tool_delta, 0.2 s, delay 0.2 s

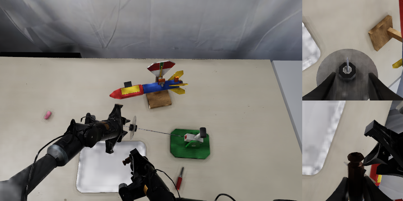R -19 736 192, -41 59 70, -34 -81 48, 17. L -60 766 315, 45 77 45, 19 -57 80, 34. Camera 926, 4 88 48, 100 -4 0

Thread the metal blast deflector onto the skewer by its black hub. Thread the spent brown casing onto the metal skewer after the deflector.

R498521507505498509483 L514465440488496490499
